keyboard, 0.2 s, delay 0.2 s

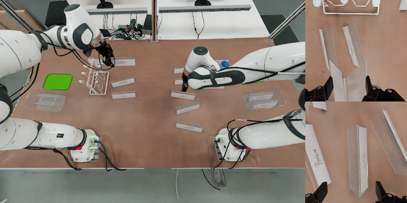R 228 810 430, 0 100 -3, -20 -3 -98, 88. L -278 663 539, 17 99 0, -1 0 100, 61. Camera 936, -1 94 35, 100 1 0

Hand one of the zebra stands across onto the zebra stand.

R> d7 f6 s5 L> a30 s1 x41
